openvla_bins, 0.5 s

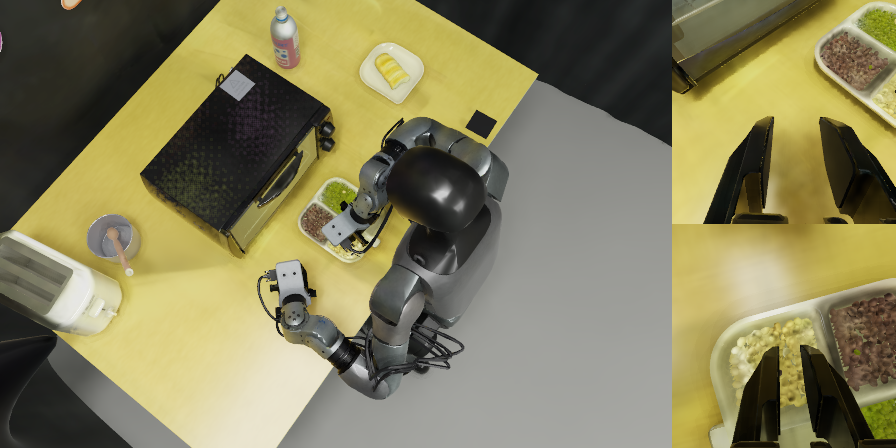R 13 38 1242, -37 55 75, -62 -75 24, 13. L -96 95 1186, -11 -60 79, 99 -14 3, 30. Camera 1232, 0 -29 -96

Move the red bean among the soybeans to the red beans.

137 123 122 127 126 120 37 128 128 128 128 128 128 95
